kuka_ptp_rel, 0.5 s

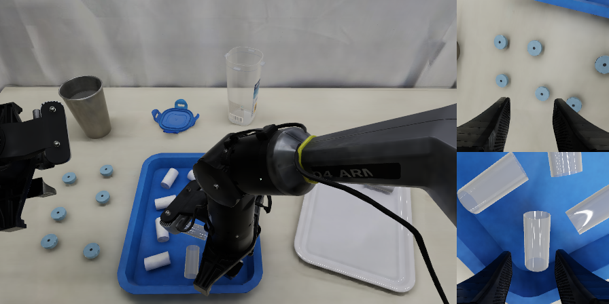R joints 49 116 -70 -2 51 -8, 228 -23 36, -3 -3 -100, 86 -51 -1, 35. L joints -10 79 -44 5 36 61, 298 253 149, 41 0 -91, -88 -25 -39, 36. Camera 19 -16 506, 68 0 -73, 1 -100 1

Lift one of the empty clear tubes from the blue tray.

R: PTP_REL {A1 -0.05, A2 1.54, A3 0.82, A4 -0.09, A5 -2.35, A6 0.08}
L: GRIP(36.2)
